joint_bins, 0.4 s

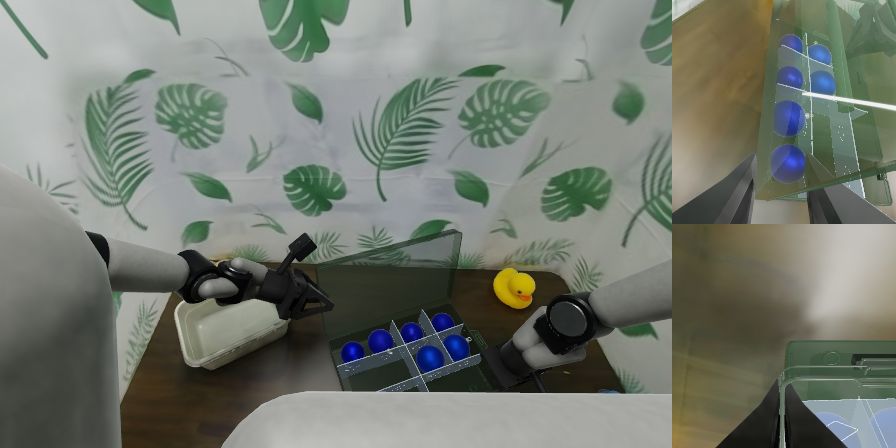R joints 57 149 31 -131 -57 -13 -19, 314 -252 45, 8 3 -100, -32 95 0, 2. L joints -57 46 -99 -79 70 -11 -39, 409 82 152, 6 -85 -53, -85 -32 43, 30. Torso joints 720. Base. Camera 62 60 708, 71 0 -71, 1 -100 0

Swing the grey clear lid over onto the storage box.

128 128 128 128 128 128 128 1 122 140 122 110 77 94 143 107 128 128 128 128
